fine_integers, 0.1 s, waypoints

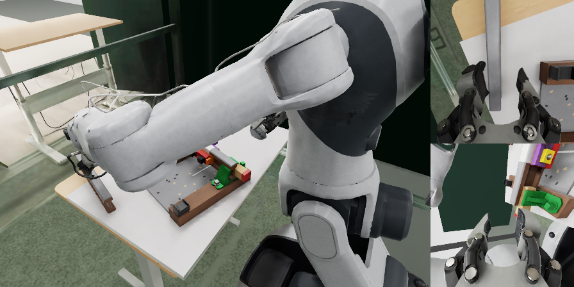R 191 -29 198, 43 84 -33, 7 -40 -91, 40. L 557 319 109, 48 -15 -86, -29 -96 1, 46. Camera -114 660 698, 44 -67 -60, -83 -55 0
19088,-2867,19758,-19257,2142,-4841,4035,55696,31906,10851,29219,-4350,7914,4595

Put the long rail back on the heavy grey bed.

20092,-4293,20938,-19849,1839,-5036,4085,57313,32305,9828,29476,-4054,7886,4658
